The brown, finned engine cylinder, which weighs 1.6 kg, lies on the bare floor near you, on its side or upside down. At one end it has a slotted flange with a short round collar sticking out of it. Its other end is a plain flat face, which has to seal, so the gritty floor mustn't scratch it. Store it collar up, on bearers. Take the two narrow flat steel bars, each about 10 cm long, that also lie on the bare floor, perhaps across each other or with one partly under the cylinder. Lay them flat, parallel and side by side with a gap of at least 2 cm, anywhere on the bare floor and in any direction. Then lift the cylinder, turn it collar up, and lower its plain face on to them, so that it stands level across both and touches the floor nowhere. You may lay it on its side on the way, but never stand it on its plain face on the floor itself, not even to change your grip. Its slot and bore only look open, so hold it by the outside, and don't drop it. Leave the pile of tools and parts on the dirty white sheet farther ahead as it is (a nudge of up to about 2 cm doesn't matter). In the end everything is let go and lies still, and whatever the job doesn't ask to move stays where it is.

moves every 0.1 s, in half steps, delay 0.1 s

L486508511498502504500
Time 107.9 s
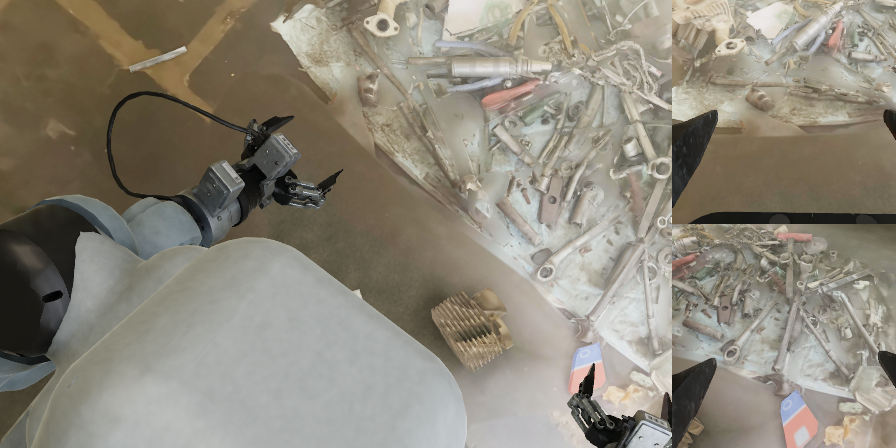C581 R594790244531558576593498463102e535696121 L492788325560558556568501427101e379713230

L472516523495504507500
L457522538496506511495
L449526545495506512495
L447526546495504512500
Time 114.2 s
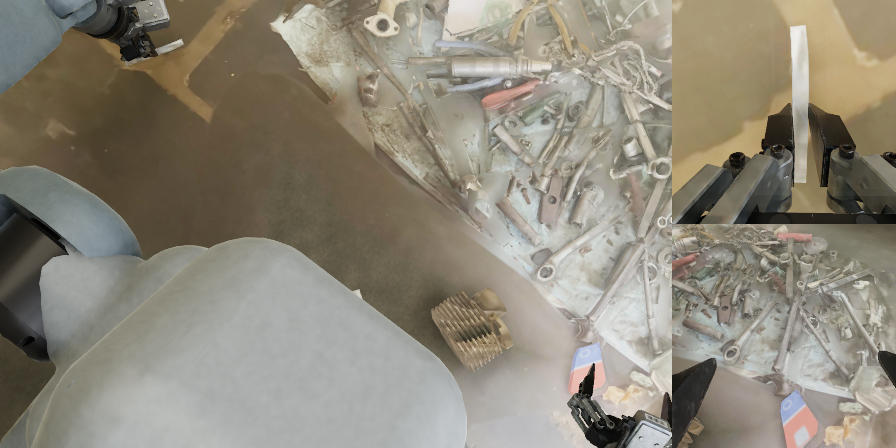C581 R594790244531558576593498463102e535696121 L420838376518598509535502406011e378708305

hold
hold
hold
L514498483501506502490
L530498467501514502490
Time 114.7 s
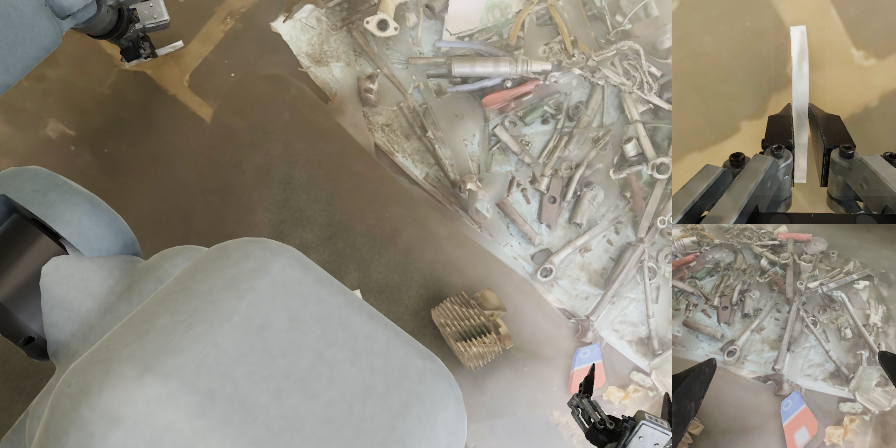C581 R594790244531558576593498463102e535696121 L421838375518598509535502406011e378708305

L544500450499520498490
L547500443497522500490
L547500441498524501490
L532500463500516500490
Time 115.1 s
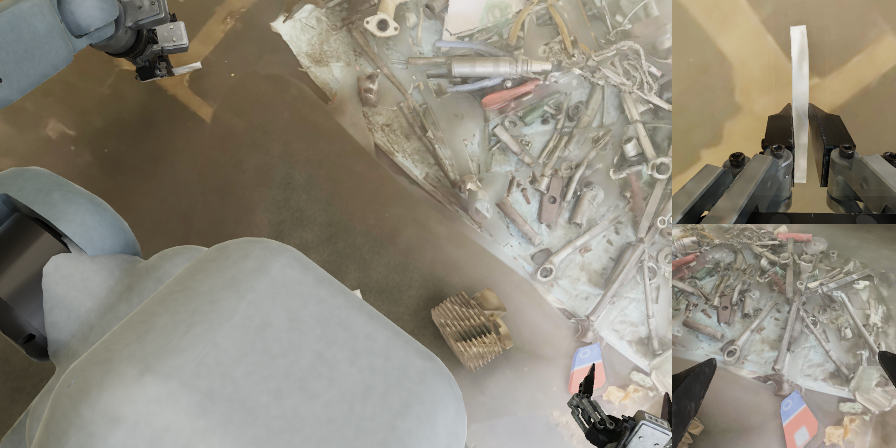C581 R594790244531558576593498463102e535696121 L429838366519598506522502402011e376707304

L532500460500516500490
L539500453500520500490
L551500440499522498490
L531500462500514500490
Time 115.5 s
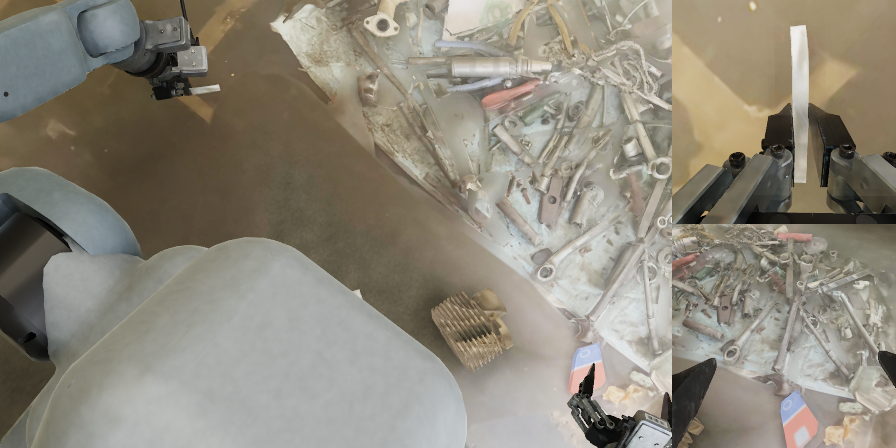C581 R594790244531558576593498463102e535696121 L437838358519598504509502400011e375706303

L532500460498516501490
L539500453498520501490
L554498443499524498490
L536498462500514500490
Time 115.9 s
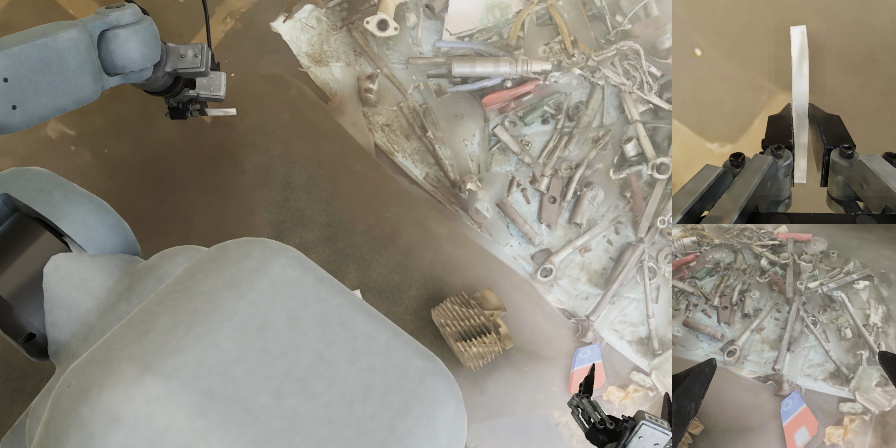C581 R594790244531558576593498463102e535696121 L444838349519598501496502400011e376706303

L537498459499514498490
L543498454502520499490
L555500441499524498490
L539500460499514498490
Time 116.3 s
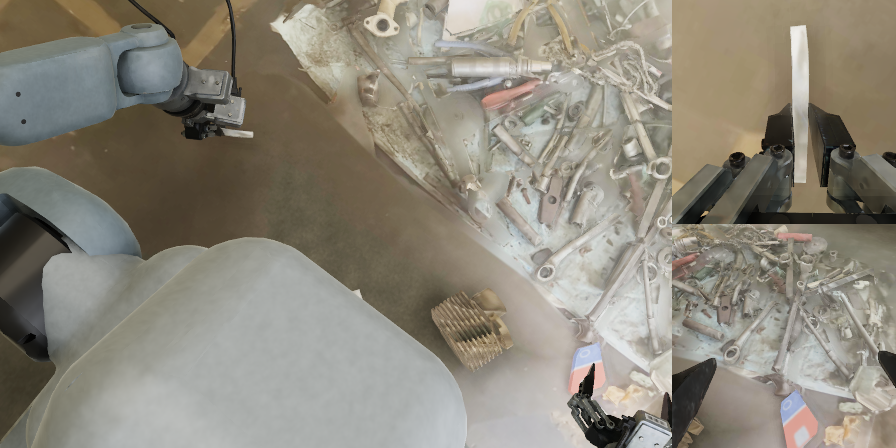C581 R594790244531558576593498463102e535696121 L451838340519598499484502401011e376707304

L538498464499514498490
L541498456500520500490
L554498440499524498490
L535498461499514498490
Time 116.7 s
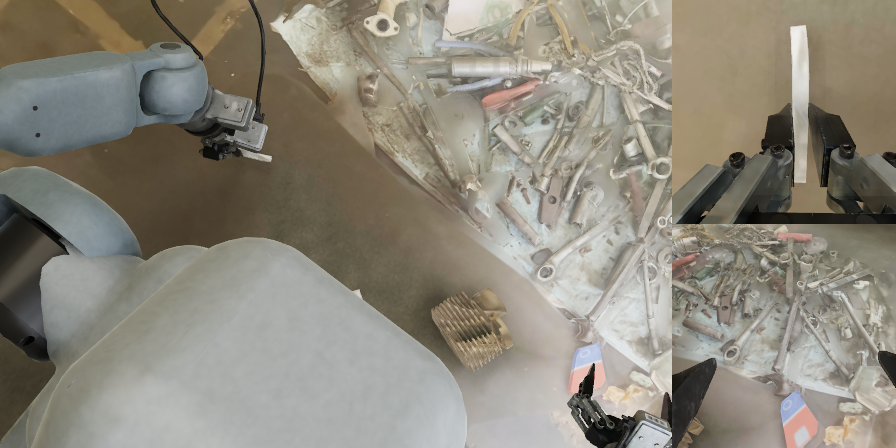C581 R594790244531558576593498463102e535696121 L459838331519598497471502404011e378709304

L535498464499514498490
L541498456500520500490
L557498440499524498490
L538498461500514500490
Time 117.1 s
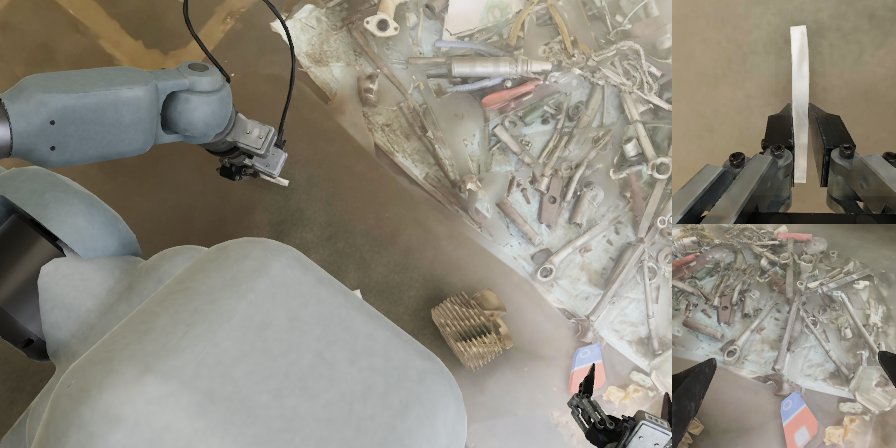C581 R594790244531558576593498463102e535696121 L466838322518598494459502409011e381712305

L535498464500514500490
L541498456500520500490
L556498439499524498490
L536498462499514498490e516524492
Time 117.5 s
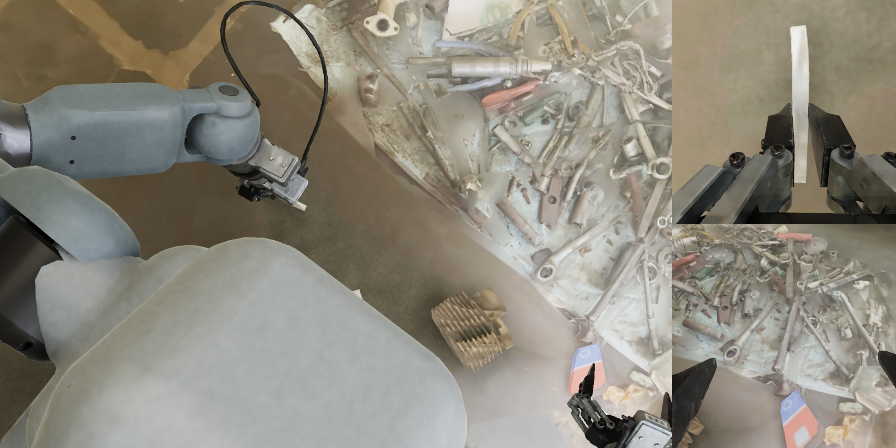C581 R594790244531558576593498463102e535696121 L474838314517598492448502415011e385716305

L535498464499514498490e518524490
L540498457500518500490
L554496440499522498490
L536498462499516498490
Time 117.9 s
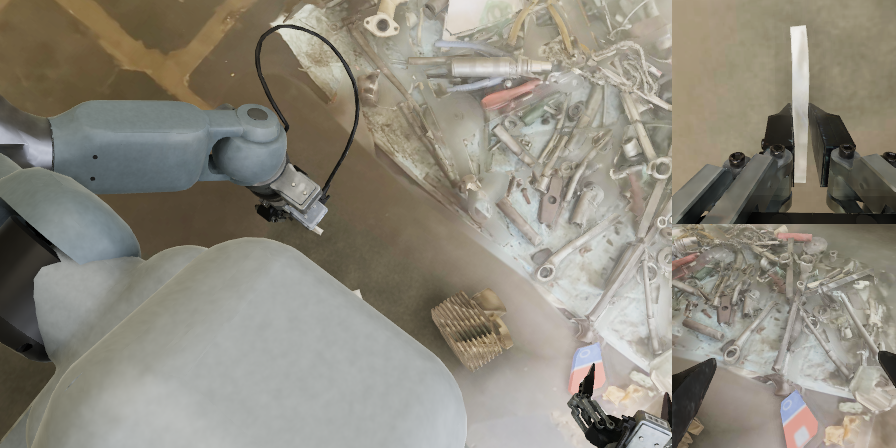C581 R594790244531558576593498463102e535696121 L482837305516598490438502422011e390722304

L533498465499516498490
L541500458500520500490e532532489
L554498440500522500490e541540484
L535498461499512498490
